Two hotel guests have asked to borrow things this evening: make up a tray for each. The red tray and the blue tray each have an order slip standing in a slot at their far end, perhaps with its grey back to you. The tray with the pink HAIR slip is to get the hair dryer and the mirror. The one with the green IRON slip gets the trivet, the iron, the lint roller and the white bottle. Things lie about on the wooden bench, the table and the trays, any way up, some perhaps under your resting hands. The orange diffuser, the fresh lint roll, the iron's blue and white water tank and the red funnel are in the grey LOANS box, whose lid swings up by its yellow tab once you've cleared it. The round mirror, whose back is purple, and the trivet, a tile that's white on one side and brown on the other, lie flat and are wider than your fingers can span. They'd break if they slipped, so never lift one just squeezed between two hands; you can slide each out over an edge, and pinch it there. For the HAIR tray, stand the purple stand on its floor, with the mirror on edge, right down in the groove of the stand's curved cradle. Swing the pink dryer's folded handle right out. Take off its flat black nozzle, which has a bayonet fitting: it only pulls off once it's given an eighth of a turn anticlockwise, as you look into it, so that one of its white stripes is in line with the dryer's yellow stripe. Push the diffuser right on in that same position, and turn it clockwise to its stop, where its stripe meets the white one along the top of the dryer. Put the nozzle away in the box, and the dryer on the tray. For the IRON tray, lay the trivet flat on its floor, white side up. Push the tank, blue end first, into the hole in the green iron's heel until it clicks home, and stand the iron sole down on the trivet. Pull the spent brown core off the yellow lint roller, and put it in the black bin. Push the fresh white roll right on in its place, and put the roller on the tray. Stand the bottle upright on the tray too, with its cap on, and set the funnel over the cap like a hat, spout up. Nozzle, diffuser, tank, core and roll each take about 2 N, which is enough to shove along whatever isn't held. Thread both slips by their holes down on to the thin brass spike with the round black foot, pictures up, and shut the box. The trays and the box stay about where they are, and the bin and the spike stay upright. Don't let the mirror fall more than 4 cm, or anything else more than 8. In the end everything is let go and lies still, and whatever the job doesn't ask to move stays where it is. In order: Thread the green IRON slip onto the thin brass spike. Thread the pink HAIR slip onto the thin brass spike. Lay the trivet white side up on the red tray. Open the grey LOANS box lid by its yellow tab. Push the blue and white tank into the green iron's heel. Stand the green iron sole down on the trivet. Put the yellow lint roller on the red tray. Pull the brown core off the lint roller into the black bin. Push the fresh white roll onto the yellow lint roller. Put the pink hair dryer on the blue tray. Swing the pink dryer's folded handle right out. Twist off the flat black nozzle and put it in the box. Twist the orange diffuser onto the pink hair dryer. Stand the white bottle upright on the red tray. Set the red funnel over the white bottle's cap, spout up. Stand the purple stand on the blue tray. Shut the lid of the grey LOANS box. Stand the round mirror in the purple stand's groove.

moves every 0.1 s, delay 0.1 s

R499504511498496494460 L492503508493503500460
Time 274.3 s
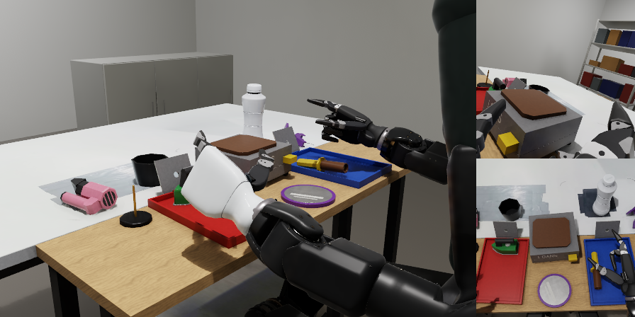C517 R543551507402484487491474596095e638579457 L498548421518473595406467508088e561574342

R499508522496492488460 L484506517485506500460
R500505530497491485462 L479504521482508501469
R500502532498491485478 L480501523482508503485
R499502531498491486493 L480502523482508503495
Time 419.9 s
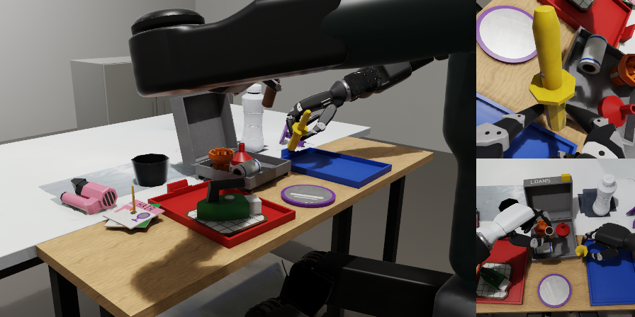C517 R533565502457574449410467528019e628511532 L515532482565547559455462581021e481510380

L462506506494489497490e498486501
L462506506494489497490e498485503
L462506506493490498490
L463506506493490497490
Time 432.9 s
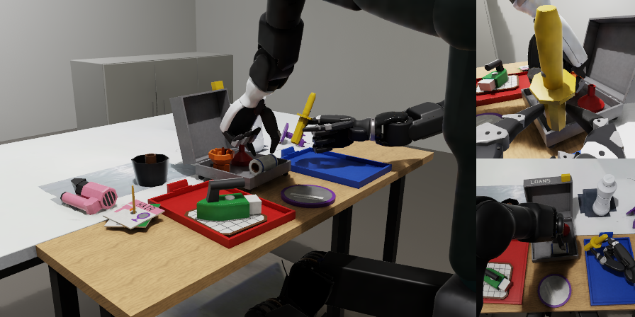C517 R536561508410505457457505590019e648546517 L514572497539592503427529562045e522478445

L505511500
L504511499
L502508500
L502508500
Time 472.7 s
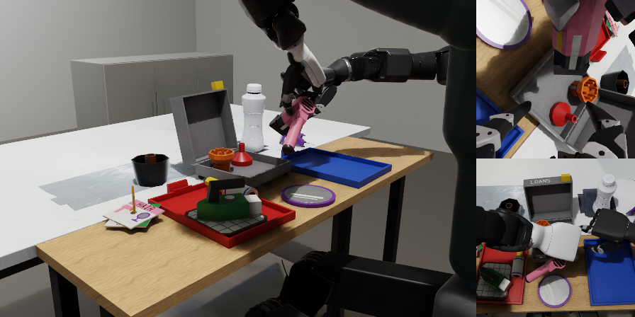C517 R530551499447576463420440492053e633527527 L531545478490599507576503565041e495467412

R492495497498499500500 Le505492503
R495496496 Le505493503
R497498497
R499499496
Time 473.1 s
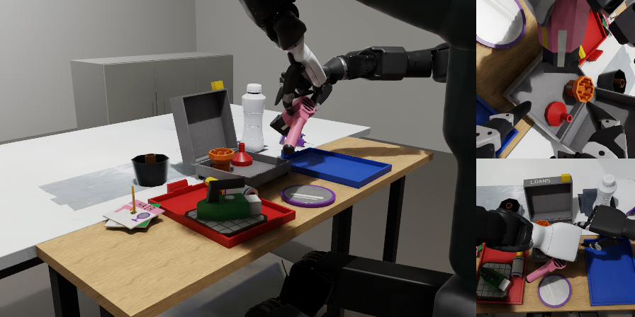C517 R528550500446575462420440493054e630526528 L531545478490599507576503565041e496466413

R499499496
R500499496
R500499496
R500500497
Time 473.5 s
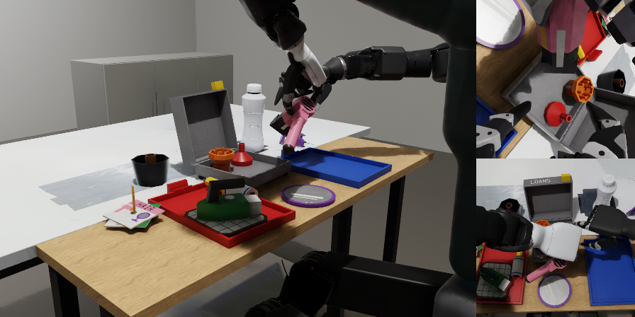C517 R527550500446575462420440494054e630526528 L531545478490599507576503565041e496466413

R500500497
hold
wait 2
R496504492
R494508485499500501500
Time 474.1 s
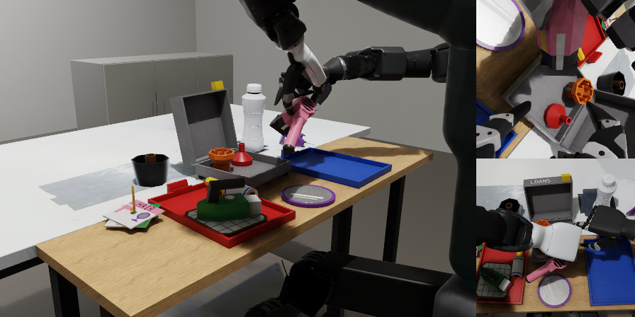C517 R527550499447575461420440494054e629526527 L531545478490599507576503565041e496465413

R494508483
R495508485
R496508488
R497506490
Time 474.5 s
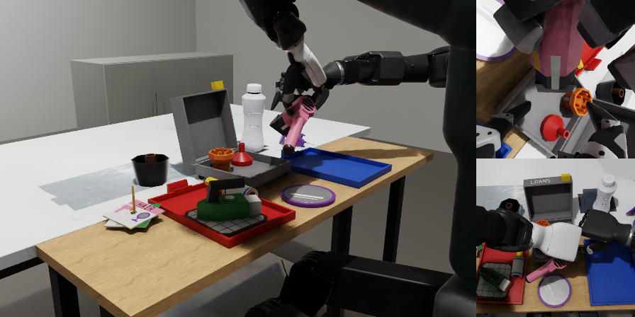C517 R525552493446574460421439493054e627529526 L531545478490599507576503565041e496465413

R498506492e497500500
R499505493e498498500
R499504494
R497501495
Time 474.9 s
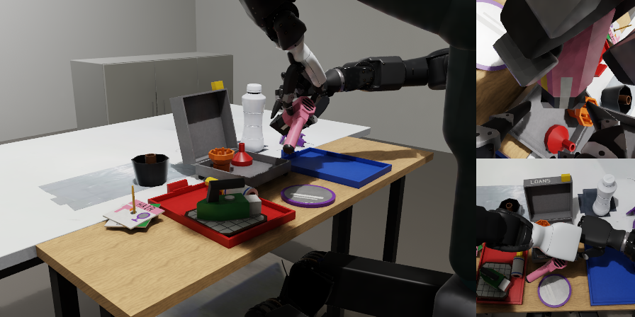C517 R525556490447575460420440494054e626530526 L531545478490599507576503565041e496465413

R497501495
R498500497
hold
hold
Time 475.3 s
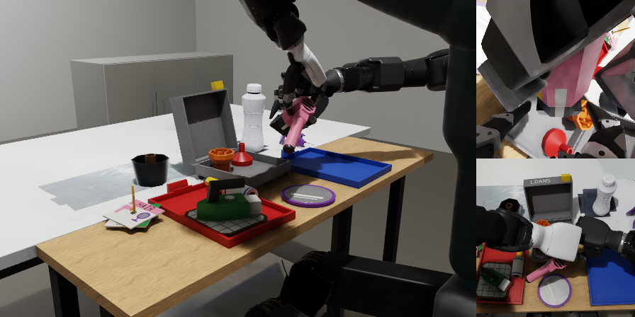C517 R524555488447574459420440494054e625530525 L531545478490599507576503565041e496465413

hold
hold
hold
R500500500500500500460
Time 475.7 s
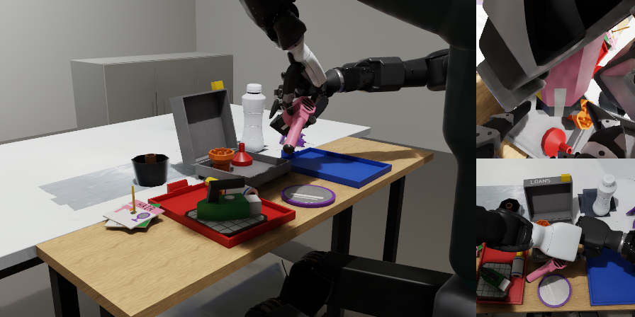C517 R524555488447574460421440494054e625530525 L531545478490599507576503565041e496465413

R500500500500500500460
R500500500500500500467
R500501501500500500467
R500501501500500500467
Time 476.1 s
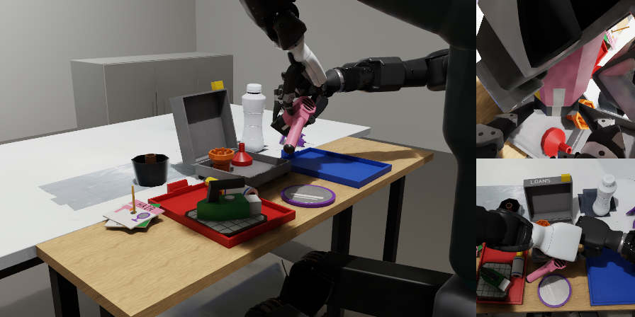C517 R524555488446574460421439494039e626531525 L531545478491599507576503565041e496465413

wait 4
R500500500497503503490 L500500500502498498490
R500500500495506506490 L500500500504496496490
R502503499493507506490 L502501499504496494490
R503504497492507506490 L502501498504495493490
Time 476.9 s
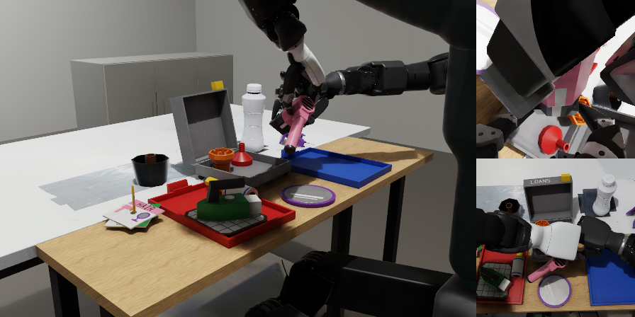C517 R523555489440570461424435500039e627533524 L531545479492599510574499567041e495466412

R503504497493507506490 L502500499505495493490
R503504497493506506490 L502501498505495493490
R503504497492506506490 L502501498504495493490
R503504497492507506490 L502501498504495493490
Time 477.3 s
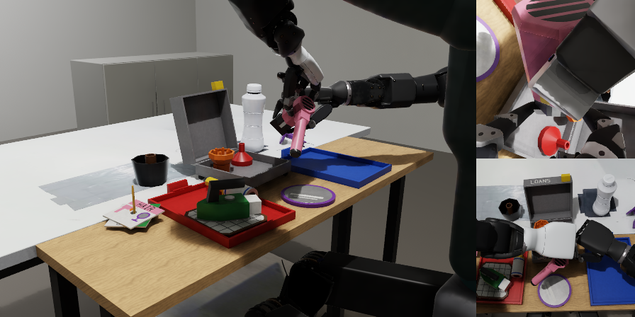C517 R523555489430560461431428513039e631540521 L531545479498599516568489572041e492470409

R502504496492507506490 L502500498505495493490
R502504496492507506490 L501501498505495493490
R502504496492507506490 L501501498504495494490
R502505496492507506490 L502501498504495494490
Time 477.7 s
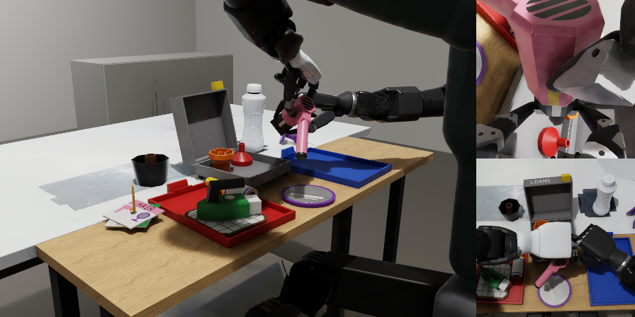C517 R523555489421549464441424526039e634547516 L531545479504597523562480576041e490473406

R502504496495504504490 L502501498503497496490
R502504496 L502501498501499497490
R501502498
hold
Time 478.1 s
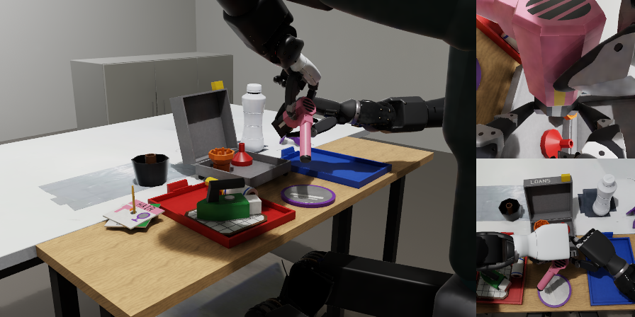C517 R524556488417543465446423533039e636552512 L531545478507597525558476578041e488476404

hold
hold
hold
hold
hold
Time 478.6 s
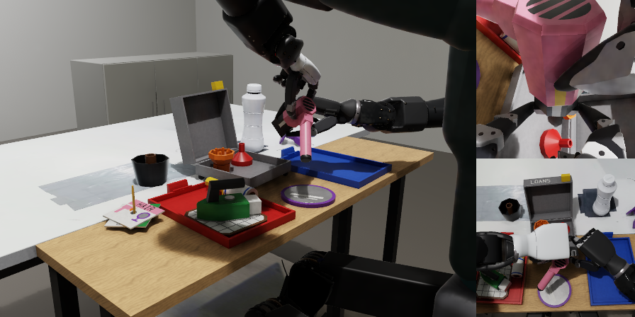C517 R524556488417543465446422533039e636552512 L531545478508596526558475577041e488476404

hold
R499501502
R498503504499501501490
R497503505
R497506505
R496506505
R496504504
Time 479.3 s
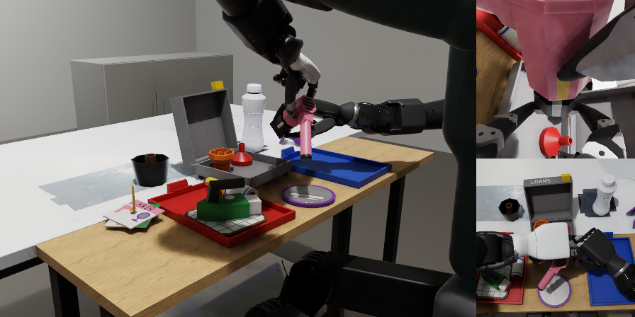C517 R523557490416542466447422535039e635553512 L531545478508596526558474577041e488476404

R496503504 L499501499
R496503505 L499502499
R496503505 L499502499
R496502505 L499501499
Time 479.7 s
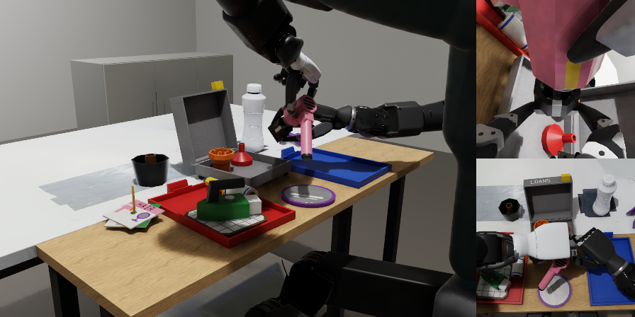C517 R522559491416542466447423535039e634553511 L532545478508596527558474577041e488476404

R495502504
R495501504
R497499502
R498498502
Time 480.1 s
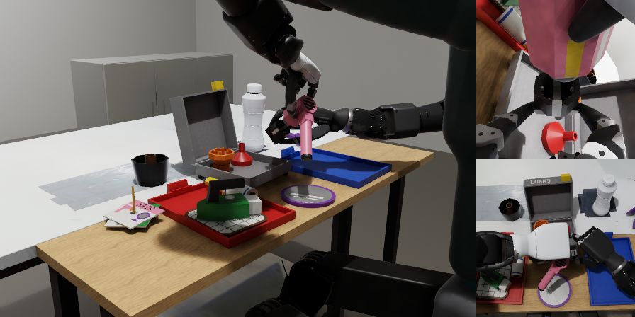C517 R521561493416542466447423535039e633553511 L531545478508596526558474577041e488476404

R499498501
R499498501
R499498501
R499498501
hold
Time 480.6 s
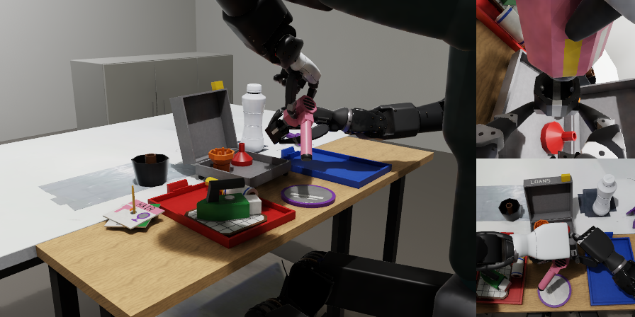C517 R520561493416542466447423535039e633553511 L531545478508596526558474577041e488476404

hold
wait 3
R497504502503500495490 L507502492501504502490
R493508505506498490490 L513503483501509503490
R491506506509497486490 L514503483502514504490
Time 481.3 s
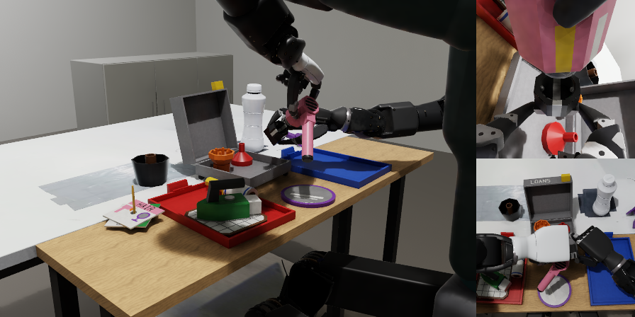C517 R520562492418546465443424532039e632552512 L533545476508596527561474575041e488476404

R492501507511497485490 L510502487503516505490e497504493
R492498507511497486490 L508501490503517505490e497503494
R492496505511496487490 L507500492503517504490
R492497504511496486490 L506500493503517504490
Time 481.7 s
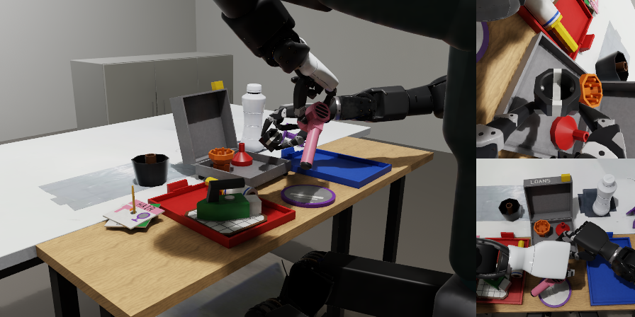C517 R517566494433568469426436520039e626544518 L538546470506596528579478557041e487476402

R492496504511496486490 L505500494504517505490
R492496504511496486490 L505500495504517505490
R491496504511496486490e473479504 L506500495503517505490
R490497504511496486490e471480501 L506499495503517505490
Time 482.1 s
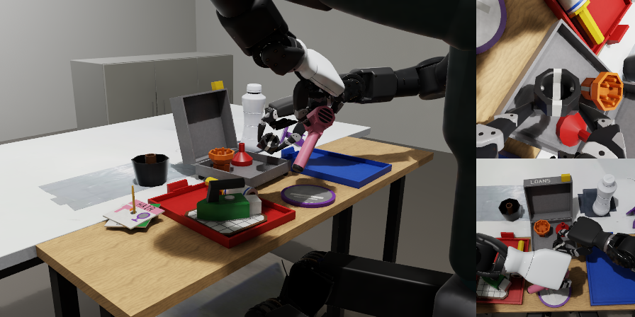C517 R517569495452585477412453507039e618534522 L539547467507595531592482535041e487476402

R489498500510496487490 L507499495503517505490
R489497499511495487490 L507500495503518506490
R490498499511495486490 L507500495503518506490
R489498499511495486490 L508499494503518505490e511485514
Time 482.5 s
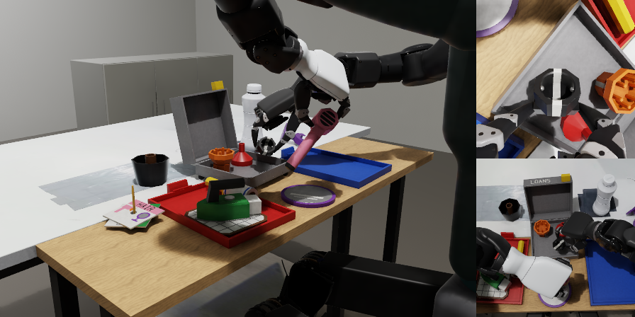C517 R515571497473596488404472497039e607526522 L541548464507594534599489510041e489474404

R489498498510495486490 L508499494503518505490e513483516
R489501497510495486490 L507499495504518506490
R489504497509496487490 L508499495504518506490
R491501495505497493490e479495487 L509499494503518505490
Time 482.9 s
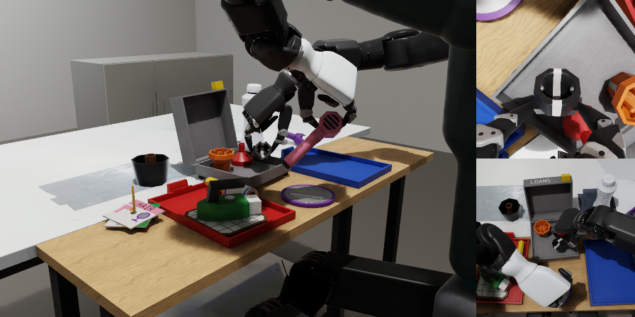C517 R513573498494600501401495490039e595518518 L544548461508593536599497485041e492469409

R494498494 L509499494503517505490e513487514
R498500496 L507500496502511503490e512487512
L506499496501508503490
L506499495501507502490
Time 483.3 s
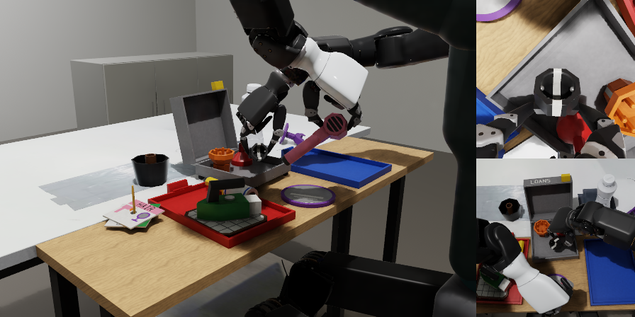C517 R511573497498600503401499487039e590517516 L546548459510592537594504467041e495466412

L507499494501508502490
L508500494501508502490
L508500494501508502490
L506499496501506501490
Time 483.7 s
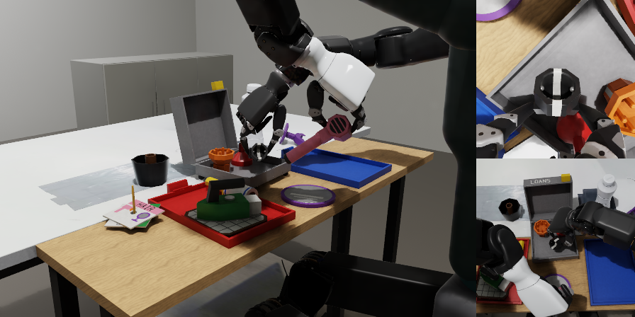C517 R511573497498600504401499487039e590517516 L547549457510592538591508459041e497465414

L504498499501503500490e506494505
L503499500e505495504
L502499499
L502499500
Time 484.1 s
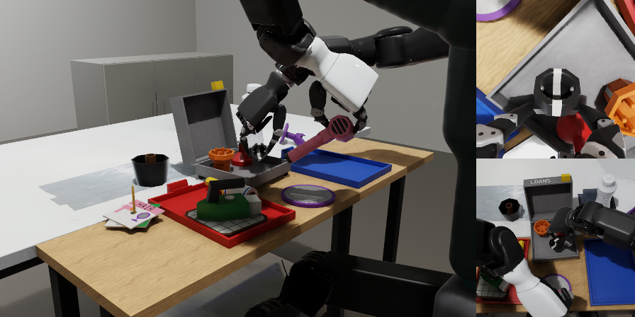C517 R511573497498600504401499487039e590517516 L548549456510592539589509456041e498464415

L502499500
hold
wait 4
R500503501
R499506501
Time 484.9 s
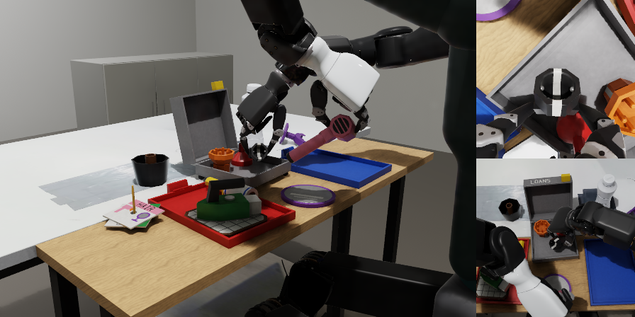C517 R511573497498600504401499487039e590517516 L549548456511592539589509455041e498463415

R500508501
R500509499500500501490
R500508499
R501509499
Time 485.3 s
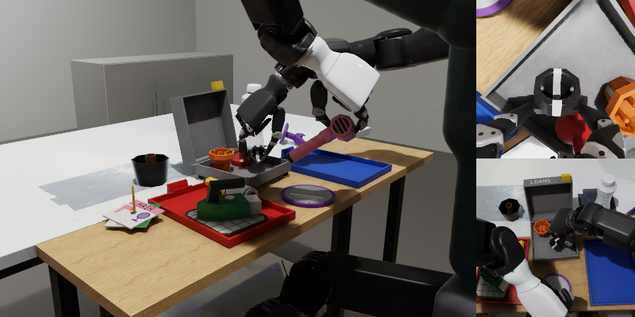C517 R511575498498600504401498488039e590518515 L549548456511592539589509455041e498463415

R501509499
R501510499
R501507499
R500507499
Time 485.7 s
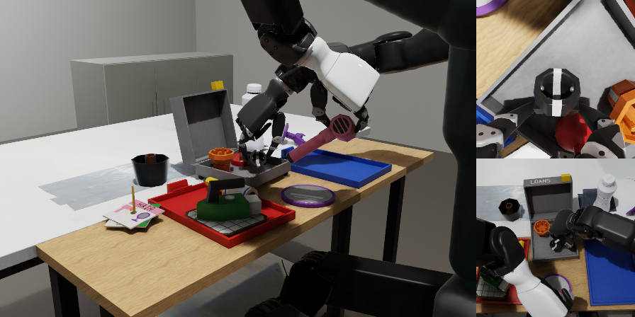C517 R511578498497600504401498488039e590520515 L549548456511592539589509455041e498463415

R500508500
R501507499
R501505498
R500503499
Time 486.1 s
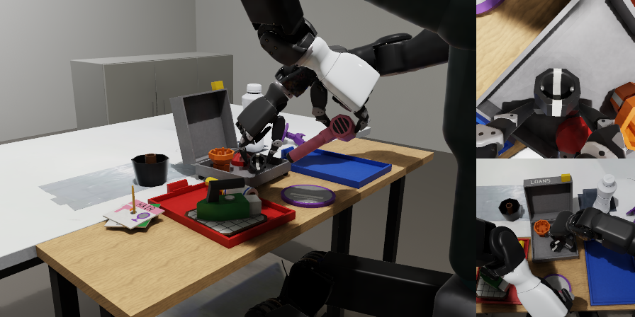C517 R511580498498600504401498488039e590521514 L549548456511592539589509455041e498463415

R500502499
hold
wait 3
R500500500500499500521
R500500500500499500521
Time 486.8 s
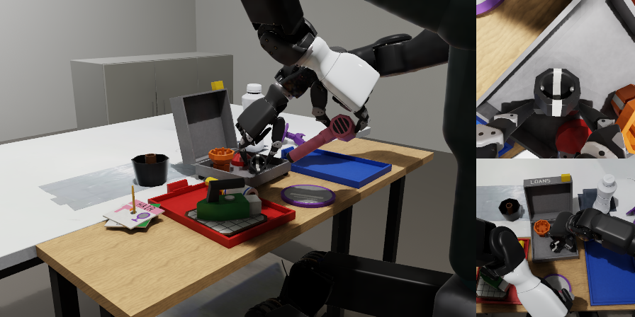C517 R511580498498600504401498488039e590521514 L549548456511592539589509455041e498463415

R500500500500500500516
R500499500500500500505
hold
hold
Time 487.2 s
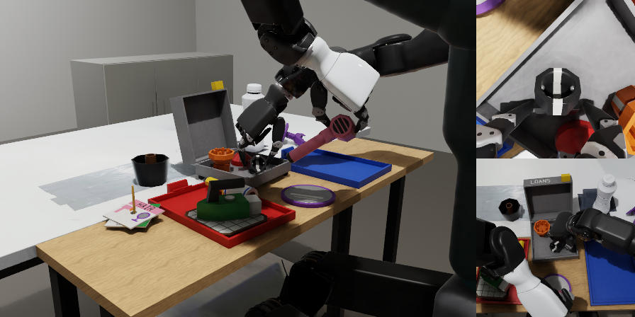C517 R511580498498600504401498487048e590521514 L549548456511592539589509455041e498463415

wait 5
R503487494500500500519
R506473488500500500519
R498464483502498502510
R488459485506497504500
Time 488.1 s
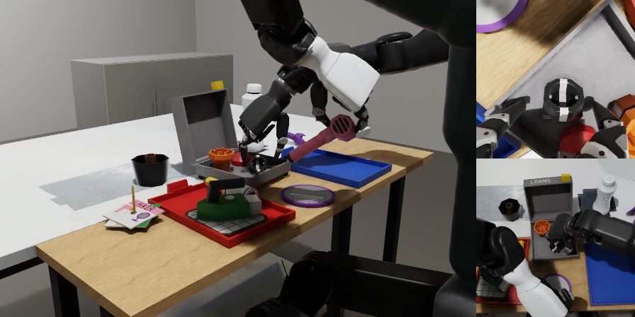C517 R512576494499600504401499486064e590519515 L549548456511592539589509455041e498463415

R485470488511493506500
R484482491515490508500
R487492493516490507500
R488496493516490507500e493503493
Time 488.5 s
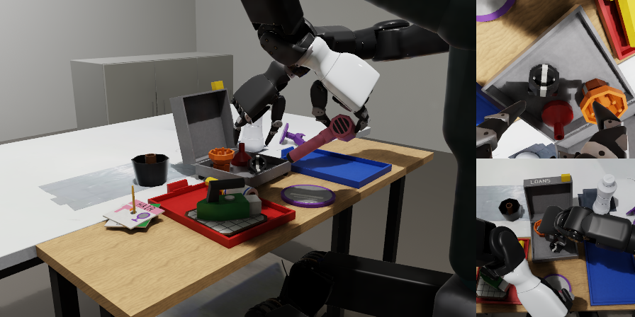C517 R508566491490597520403494478064e587513514 L549548456511592539589509455041e498463415

R489498494515490507500e494506494
R491500492514490506500
R493503494515489506500
R492503494515489506500
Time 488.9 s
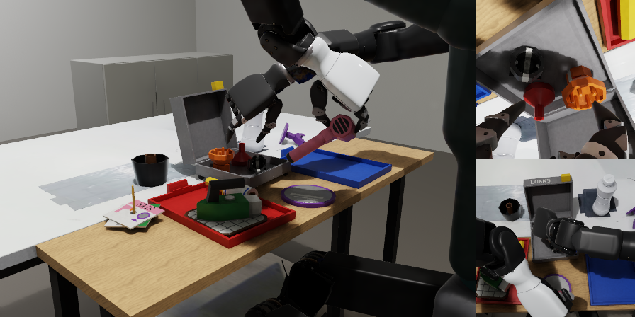C517 R503565491476588540407492463064e585514512 L549548456511592539589509455041e498463415

R492503495515490506500
R491503496515490506500e498512495
R491502496514491506500e499514495
R495507495511492505500
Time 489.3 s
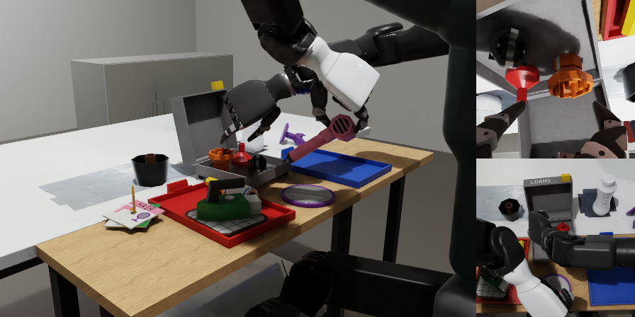C517 R498565492461574555414493449064e583515511 L549548456511592539589509455041e498463415

R498509495508493502500
R498508498508494502500
R495505500510494504500
R496507500510494504500e502513497
